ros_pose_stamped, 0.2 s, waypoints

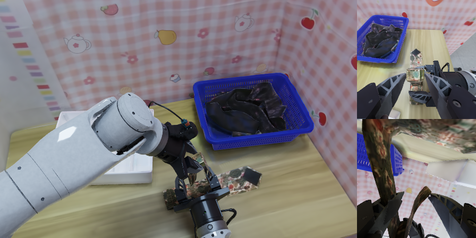R 448 -90 118, 100 0 0, 0 97 -23, 60. L 434 -95 191, -1 -62 -78, -100 1 0, 40. Camera 96 47 800, 61 -17 -78, -27 -96 0
right_pose: {position: {x: 0.4477, y: -0.0898, z: 0.1178}, orientation: {x: -0.079, y: 0.703, z: -0.082, w: 0.702}}
right_gripper: {position: 0.0597}
left_pose: {position: {x: 0.4339, y: -0.0954, z: 0.1915}, orientation: {x: 0.665, y: -0.671, z: 0.230, w: 0.234}}
left_gripper: {position: 0.0404}

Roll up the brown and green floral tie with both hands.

right_pose: {position: {x: 0.4477, y: -0.0901, z: 0.1177}, orientation: {x: -0.079, y: 0.703, z: -0.082, w: 0.702}}
right_gripper: {position: 0.0604}
left_pose: {position: {x: 0.4339, y: -0.0944, z: 0.1843}, orientation: {x: 0.665, y: -0.670, z: 0.230, w: 0.235}}
left_gripper: {position: 0.0299}
